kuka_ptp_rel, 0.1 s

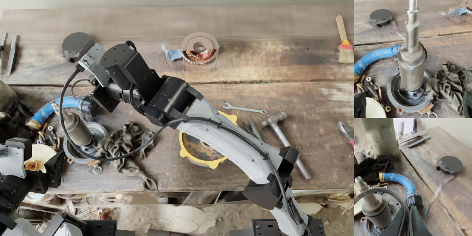R joints 57 126 140 -40 -2 -1, 327 211 344, 46 77 -44, 86 -51 0, 6. L joints 59 36 53 -74 54 50, 177 341 260, 86 -14 -49, -15 -99 2, 90. Camera -3 9 870, 40 1 -92, 0 -100 -2

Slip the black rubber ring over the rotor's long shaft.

R: PTP_REL {A1 0.95, A2 0.64, A3 0.93, A4 -0.03, A5 0.24, A6 0.03}
R: GRIP(3.4)
